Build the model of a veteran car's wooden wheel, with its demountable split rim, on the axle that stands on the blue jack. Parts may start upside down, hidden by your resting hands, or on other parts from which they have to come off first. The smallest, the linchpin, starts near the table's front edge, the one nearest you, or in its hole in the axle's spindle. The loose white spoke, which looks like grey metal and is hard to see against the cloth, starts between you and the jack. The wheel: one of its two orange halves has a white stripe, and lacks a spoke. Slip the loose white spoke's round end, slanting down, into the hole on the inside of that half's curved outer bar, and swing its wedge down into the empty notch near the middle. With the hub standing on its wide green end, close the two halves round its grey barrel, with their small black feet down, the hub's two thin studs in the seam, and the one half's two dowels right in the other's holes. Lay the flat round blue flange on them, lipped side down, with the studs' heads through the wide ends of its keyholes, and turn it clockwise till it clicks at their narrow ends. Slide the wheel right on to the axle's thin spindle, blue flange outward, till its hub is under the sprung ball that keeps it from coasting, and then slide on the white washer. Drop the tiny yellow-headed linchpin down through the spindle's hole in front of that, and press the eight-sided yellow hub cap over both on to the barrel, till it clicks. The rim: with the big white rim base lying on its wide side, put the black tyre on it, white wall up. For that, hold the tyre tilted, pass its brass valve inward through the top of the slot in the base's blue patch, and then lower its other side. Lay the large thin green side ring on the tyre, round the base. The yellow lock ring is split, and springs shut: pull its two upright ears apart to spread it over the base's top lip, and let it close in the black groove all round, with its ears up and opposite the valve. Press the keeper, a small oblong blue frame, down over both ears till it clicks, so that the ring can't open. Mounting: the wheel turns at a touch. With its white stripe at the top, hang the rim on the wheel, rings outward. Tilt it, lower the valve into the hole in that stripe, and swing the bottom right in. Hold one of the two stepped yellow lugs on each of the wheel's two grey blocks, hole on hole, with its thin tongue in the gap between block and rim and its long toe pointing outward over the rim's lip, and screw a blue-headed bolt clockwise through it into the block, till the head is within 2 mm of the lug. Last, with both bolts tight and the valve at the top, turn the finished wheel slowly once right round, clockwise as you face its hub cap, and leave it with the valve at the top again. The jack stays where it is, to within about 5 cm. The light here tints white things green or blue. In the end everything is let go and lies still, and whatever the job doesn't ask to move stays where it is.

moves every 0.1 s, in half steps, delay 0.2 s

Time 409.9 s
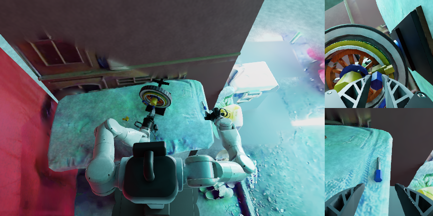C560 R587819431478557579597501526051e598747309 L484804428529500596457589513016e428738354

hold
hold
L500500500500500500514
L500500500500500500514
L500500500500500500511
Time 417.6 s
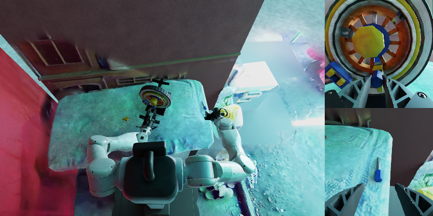C560 R587819431478557579597501526051e598747309 L485804429529499596595514471017e413755337

L503500501516502554490
L502500499516502554490
L504500499517500551490
L504502500517500551490
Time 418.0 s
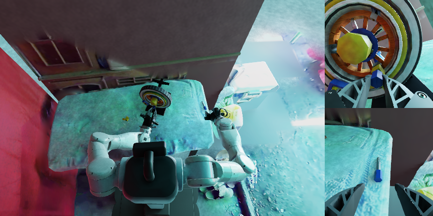C560 R587819431478557579597501526051e598747309 L485804429529500596578557476017e415752341

L504502500516500554490
L502500499516500554490
L502500499515502552490
L504502499515502552490
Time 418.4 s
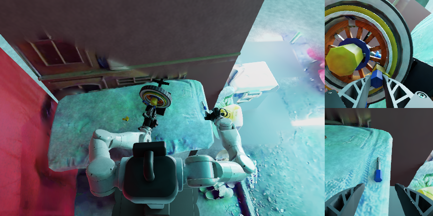C560 R587819431478557579597501526051e598747309 L485804429529499596550586486017e417750344

L504502500515500552490
L504502500515500552490
L504502499516502554490
L504502499516502554490
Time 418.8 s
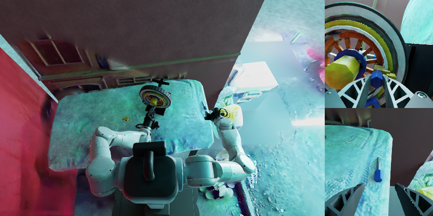C560 R587819431478557579597501526051e598747309 L485804430529499596517598496017e419748346

L500500500500500500490
L500500500500500500490
L496500501503498514490
L500500500503500507490
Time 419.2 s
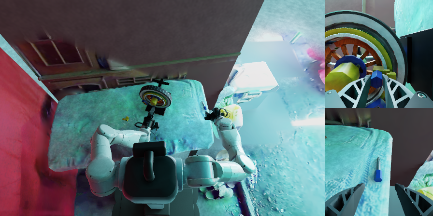C560 R587819431478557579597501526051e598747309 L484804430528499596491600504017e420746348

hold
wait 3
L507500497495502487490
L515502494493502475490
L515500494491500469490
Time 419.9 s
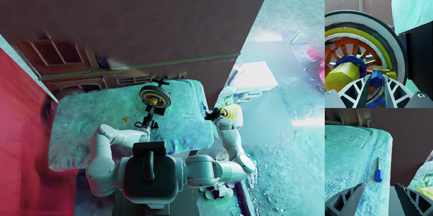C560 R587819431478557579597501526051e598747309 L484804430528499596488599505017e421746348

L516500496491500469490
L516498496491500469490
L515498494491500469490
L515498494491500469490
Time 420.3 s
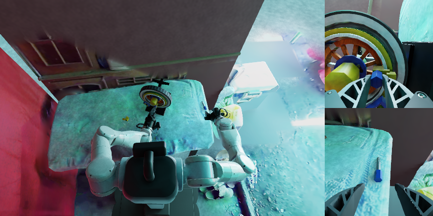C560 R587819431478557579597501526051e598747309 L487804429528499596510600499016e421748347

L515496494491500469490
L515496494491500469490
L514494497491500469490
L513494495491500469490
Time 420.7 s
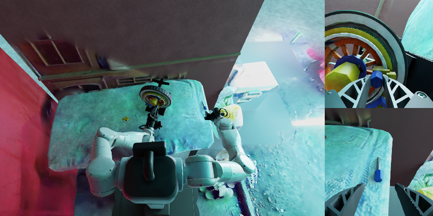C560 R587819431478557579597501526051e598747309 L489803428528498596529596493016e421750346

L513494495491500469490
L513492495491500469490
L513492495491500469490
L511490496491502469490
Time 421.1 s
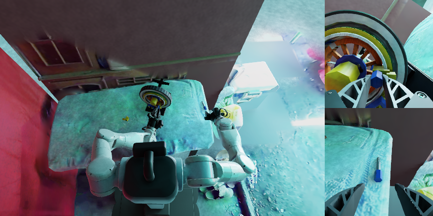C560 R587819431478557579597501526051e598747309 L493801427527498596552585487016e421751344

L511490496491502471490
L511490496491500471490
L509490496491500469490
L509488496491500469490
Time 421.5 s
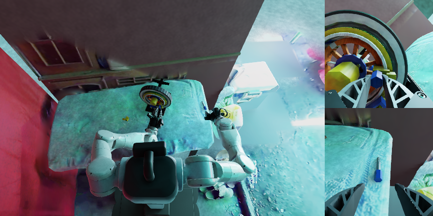C560 R587819431478557579597501526051e598747309 L495799427527498596568571482016e420752343

L509488496491500469490
L507486497491502469490
L507486497491502469490
L507486497491500469490
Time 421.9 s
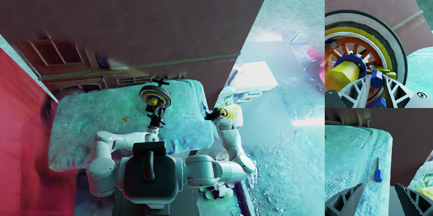C560 R587819431478557579597501526051e598747309 L497796426527498596582552478016e420754342

L506486498491500469490
L506484498492500469490
L504482499492500469490
L502482499491502471490
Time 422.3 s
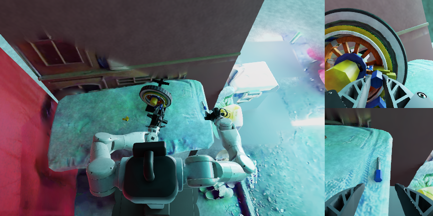C560 R587819431478557579597501526051e598747309 L498794426527499596591534475016e418754341

L502482499491502471490
L502482499492500469490
L500482500492500469490
L500482500492500469490
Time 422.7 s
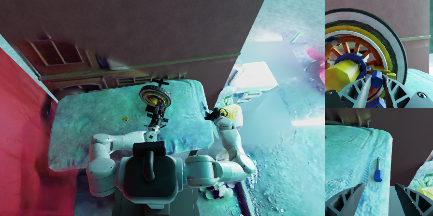C560 R587819431478557579597501526051e598747309 L498791426527499596596509473016e416755339

L498482501492500469490
L496482501491500469490
L496480501493500471490
L494480502493500471490
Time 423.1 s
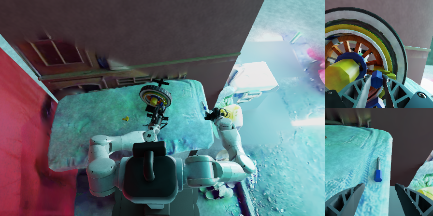C560 R587819431478557579597501526051e598747309 L498788426526500596595485474016e415756337

L493482503492500469490
L493480503492500469490
L490482502493500471490
L493486503497500482490
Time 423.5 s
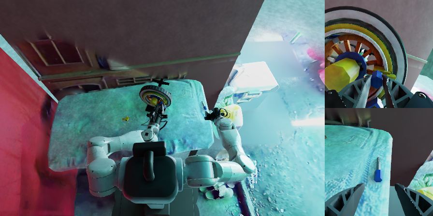C560 R587819431478557579597501526051e598747309 L498785426527500596590465475016e413757336

L494494502
L496496501
L496496501
L496496501
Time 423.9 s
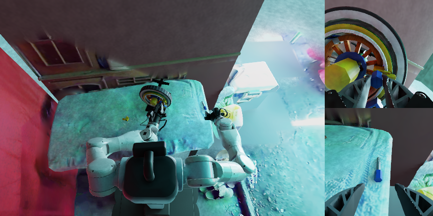C560 R587819431478557579597501526051e598747309 L497783426527500596585453476016e412757335

L496496501
L496496501
hold
hold
hold
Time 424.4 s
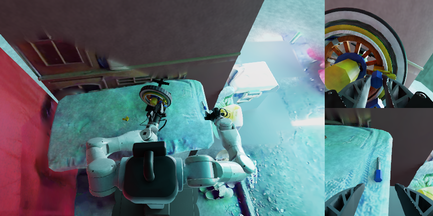C560 R587819431478557579597501526051e598747309 L497783426527499596585453476016e411757335

L496494501496500489490
L493490503492500478490
L494492502494500485490
hold
hold
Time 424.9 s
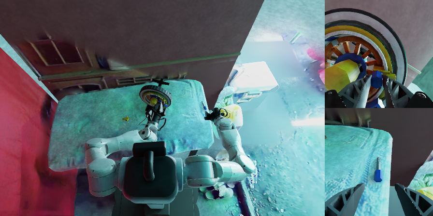C560 R587819431478557579597501526051e598747309 L496781426527500596580444477016e410757334

hold
hold
L500502500500500500514
L500502500500500500512
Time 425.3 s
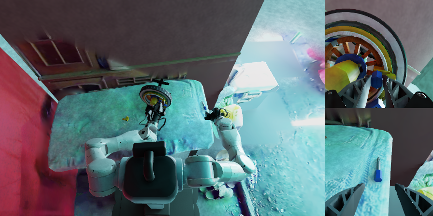C560 R587819431478557579597501526051e598747309 L496781426527500596580444478016e410757334

L502502499500500500508
hold
hold
hold
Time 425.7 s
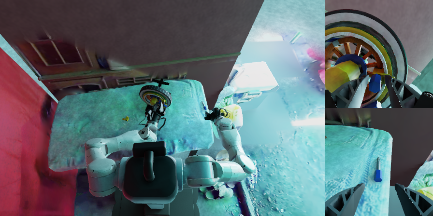C560 R587819431478557579597501526051e598747309 L496781427527500596580444478027e410757334

L499500487
L495500476
L494502479
L495502481
L493500477
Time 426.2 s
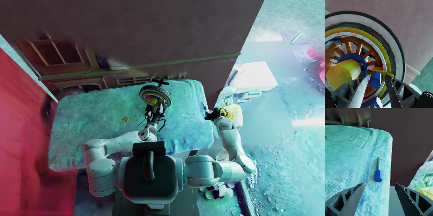C560 R587819431478557579597501526051e598747309 L495781424527500596580444478027e409757332

L493502475e491512476
L496500478e493514475
L495500481
L494498485
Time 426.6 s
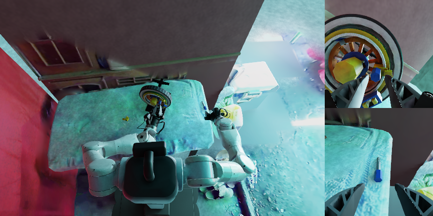C560 R587819431478557579597501526051e598747309 L494781419527500596580444478027e407758329

L495500487
L497502486500500500518
L495502487500500500518
L495502487500500500510
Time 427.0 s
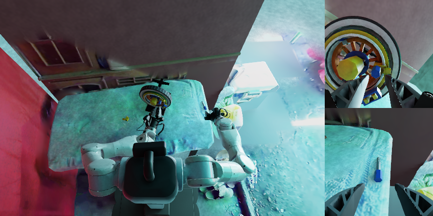C560 R587819431478557579597501526051e598747309 L493781417527500596579444478027e406759327

L496500489e497510482
L498500490e497510482
L497500493
L497498493
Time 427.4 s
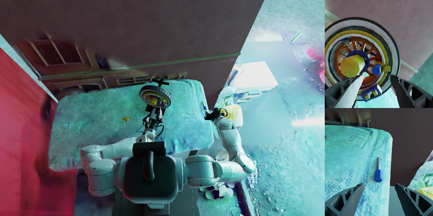C560 R587819431478557579597501526051e598747309 L493781414527500596579443478044e405760325

L495500493
L497500493
L497500493
L497502493
